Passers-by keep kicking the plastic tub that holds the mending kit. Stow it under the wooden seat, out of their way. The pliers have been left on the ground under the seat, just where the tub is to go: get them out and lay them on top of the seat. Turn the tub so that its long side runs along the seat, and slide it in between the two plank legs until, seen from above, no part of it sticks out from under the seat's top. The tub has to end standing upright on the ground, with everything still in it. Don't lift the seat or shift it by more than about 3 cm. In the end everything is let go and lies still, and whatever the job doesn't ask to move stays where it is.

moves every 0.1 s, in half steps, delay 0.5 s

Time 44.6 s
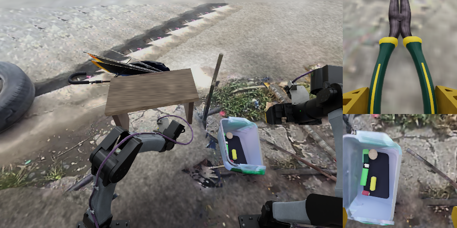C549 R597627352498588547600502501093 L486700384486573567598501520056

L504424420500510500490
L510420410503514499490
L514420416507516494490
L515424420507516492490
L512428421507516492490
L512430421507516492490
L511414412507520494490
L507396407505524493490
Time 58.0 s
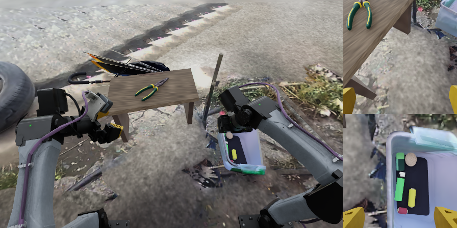C549 R559649359511588547599488499060 L450622350561556556568500426084

hold
hold
hold
R500510500498500499490
R498522499496500499490
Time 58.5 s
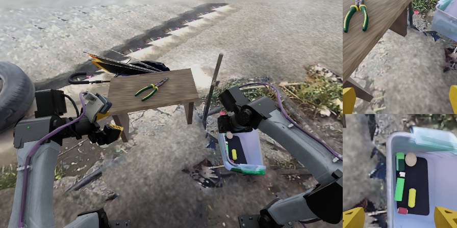C549 R559649359511588547599488499060 L450621348563554555567499425084

R498550499494502500494
R496570499494502500500
R496558500
R493558506499502504500
R489556511502502507500
R490558509502502507500
R490556509502502507500
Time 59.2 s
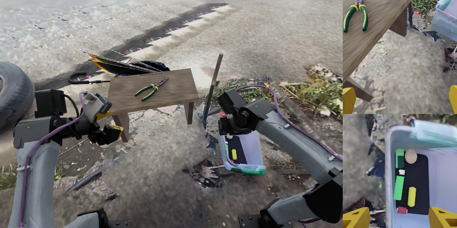C549 R559652359512589545599487500051 L450621348563554555567499425084

R489546511505502508500
R489538511505502508500
R489530511505502508500
R489522511504502508500
R490518509504502508500
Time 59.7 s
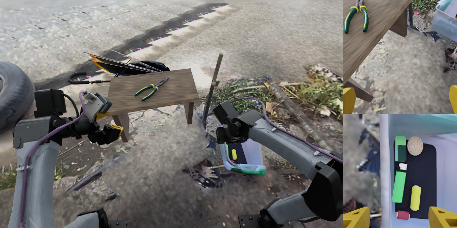C549 R560668358514591540599484500050 L450620348563554556567499425084

R493516508502502507500
R494518504502502507500
R494518504500502506500
R495518502
R494514504500502506500
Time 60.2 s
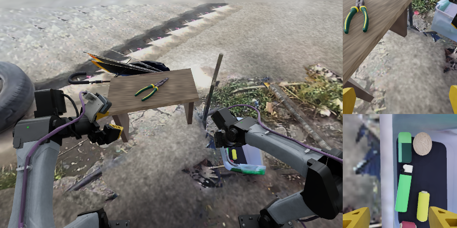C549 R559676358514590541599485500050 L450620348563554556567499425084

R495508502500502506500
R495504502
R496500500
hold
hold
